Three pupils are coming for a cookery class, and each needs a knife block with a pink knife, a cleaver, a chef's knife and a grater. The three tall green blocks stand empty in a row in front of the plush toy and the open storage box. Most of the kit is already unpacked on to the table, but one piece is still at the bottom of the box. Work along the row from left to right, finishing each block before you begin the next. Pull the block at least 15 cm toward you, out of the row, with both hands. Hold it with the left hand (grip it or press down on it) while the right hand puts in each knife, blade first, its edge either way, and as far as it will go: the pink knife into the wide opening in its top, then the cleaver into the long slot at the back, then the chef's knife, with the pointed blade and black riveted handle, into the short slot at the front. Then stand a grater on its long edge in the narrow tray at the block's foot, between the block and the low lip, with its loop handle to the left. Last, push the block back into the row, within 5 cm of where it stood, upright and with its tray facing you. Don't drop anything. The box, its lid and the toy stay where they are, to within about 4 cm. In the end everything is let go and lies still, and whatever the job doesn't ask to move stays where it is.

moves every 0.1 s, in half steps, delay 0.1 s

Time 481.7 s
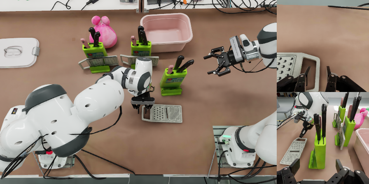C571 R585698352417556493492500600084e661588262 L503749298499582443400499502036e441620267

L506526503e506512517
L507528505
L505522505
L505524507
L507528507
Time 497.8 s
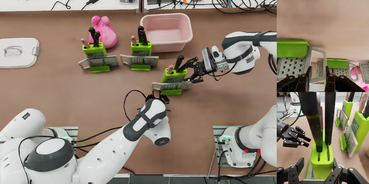C571 R559715347418556493493502600067e638587278 L524736329501556583400502499032e441628229

R490512515 L470488488497496504500
R490512515 L470488488497496504500
R492514513 L474488487
R495514509 L482488488
R499510504 L491492493
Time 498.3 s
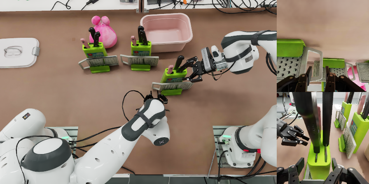C571 R557716349417555494493500600067e635587279 L520735328498556583400501497032e440626229

R498506502 L498494498
R498498498500500500460
R498494498500500500460 L504502503
R500494498500500500460 L504502503
R502494498500500500460 L504502503
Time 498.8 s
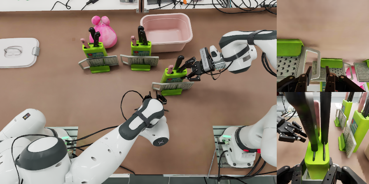C571 R557717350418556493492500600049e633587280 L519734327498558582400500497032e439624229

R502494498500500500460 L504502503
R502494498500500500460 L504502503
R502494498500500500460 L504502503
R502494498 L504502503
R502494498 L504502503
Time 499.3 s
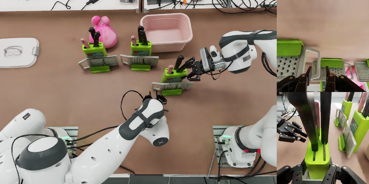C571 R557717350418556493492500600049e633587280 L520734327498557582400500497032e439624229

R502494498 L504504503
R502494498 L504504503
R502494498 L504504503
R502494498 L504502503
R502490498 L504502503
R504484500 L506500503
R506482503 L506500503
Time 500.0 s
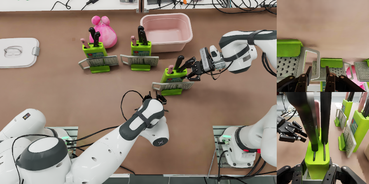C571 R558717350418557493492500600049e633587280 L519734327498557582400499497032e439625229

R509480507 L506500503
R514482512 L506500501
R518482518499502506490 L504500501
R526482527499502506490
R530482534499502506490
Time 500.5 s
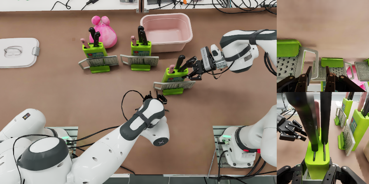C571 R561717351419559494492499600049e635587280 L520734328498557582400500497032e439625229

R535482542497502506490
R536482548497500508490
R535484552497500508490
R533488556497500506490
R531494557497500504490
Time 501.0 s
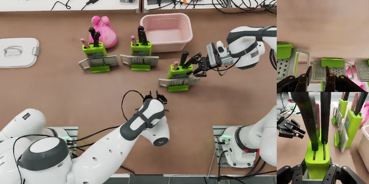C571 R567714357418557495493499600049e636587281 L520734328498557582400500497032e439625229

R529500557
R529502557
R531504559
R532504561
R532506563
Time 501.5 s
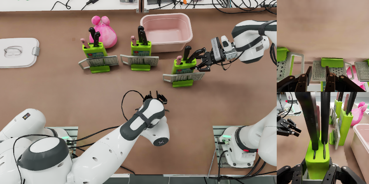C571 R573714366418557496494499600049e631589285 L520734328498557582400500497032e439625229

R530506563
R528506563
R526506563
R526506563
R524506564
